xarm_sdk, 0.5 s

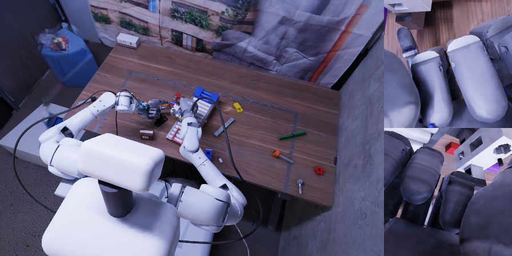R 544 99 110, 20 44 -88, -98 18 -13, 73, tips -60 -122 242, -56 -209 241, -19 -135 144, 4 -133 146, 21 -137 140. L 553 154 96, 36 -93 -12, -5 10 -99, 23, tips -79 149 215, -79 181 216, -35 142 114, -14 142 110, 7 145 107. Camera -170 -242 1221, 48 18 -86, 34 -94 0
right.set_servo_cartesian([543.8, 98.6, 110.3, -171.5, 27.4, -96.4])
right.set_gripper_position(649)
right.move_thumb(-59.7, -122.2, 241.5)
right.move_index(-56.0, -209.0, 241.2)
right.move_middle(-18.9, -135.5, 143.6)
right.move_ring(4.3, -132.6, 146.3)
right.move_little(21.1, -136.9, 139.7)
left.set_servo_cartesian([553.3, 153.6, 96.4, -96.7, -0.7, -158.9])
left.set_gripper_position(206)
left.move_thumb(-79.5, 149.5, 215.2)
left.move_index(-78.5, 180.9, 215.7)
left.move_middle(-35.1, 141.8, 113.5)
left.move_ring(-13.9, 141.7, 109.6)
left.move_little(7.1, 145.0, 107.1)

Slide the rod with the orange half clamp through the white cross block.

right.set_servo_cartesian([568.6, 46.2, 150.9, -169.8, 27.4, -99.4])
right.set_gripper_position(589)
right.move_thumb(-59.2, -123.5, 241.6)
right.move_index(-55.8, -208.2, 241.3)
right.move_middle(-18.9, -135.4, 143.7)
left.set_servo_cartesian([553.7, 154.7, 96.5, -96.8, -0.6, -158.9])
left.set_gripper_position(232)
left.move_thumb(-79.2, 150.0, 215.0)
left.move_index(-78.4, 180.5, 215.6)
left.move_middle(-35.1, 141.7, 113.6)
